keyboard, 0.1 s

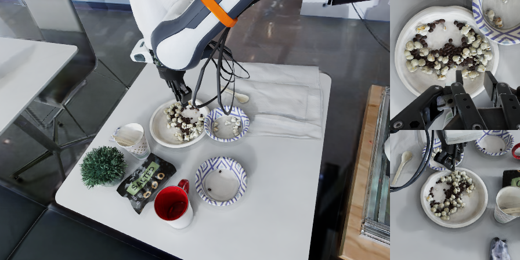R -126 542 501, 1 100 -1, 53 -2 -84, 33. Camera 686, -13 81 57, 99 16 0

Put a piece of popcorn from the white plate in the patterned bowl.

> a9 f8 s1 x1
